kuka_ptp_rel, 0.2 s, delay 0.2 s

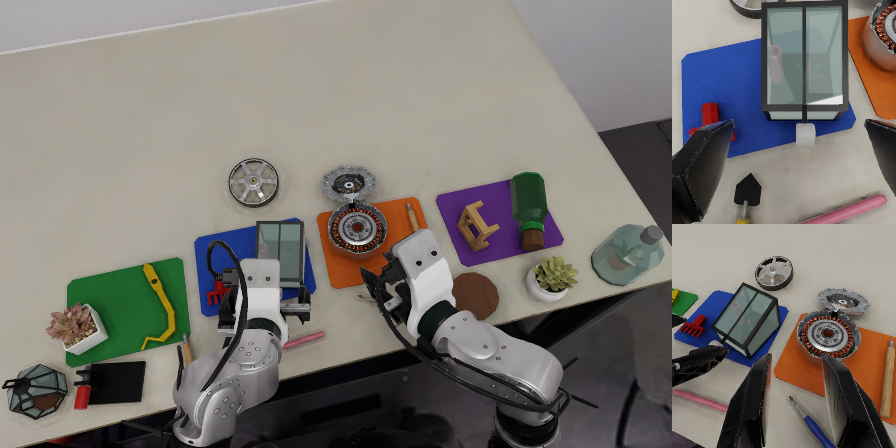R joints -18 -6 3 -52 41 85 -22, 303 -44 146, 85 37 -36, 38 -92 -5, 34. L joints -22 21 -5 -28 -65 77 46, 327 100 75, 76 -14 -64, -21 -98 -3, 83. Camera 68 60 712, 47 -10 -88, -20 -98 0

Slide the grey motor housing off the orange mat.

R: PTP_REL {A1 1.13, A2 0.03, A3 4.92, A4 5.61, A5 -3.80, A6 -6.07, A7 -2.85}
R: GRIP(32.9)
L: PTP_REL {A1 -0.07, A2 0.19, A3 -0.02, A4 0.08, A5 -0.02, A6 -0.05, A7 0.00}
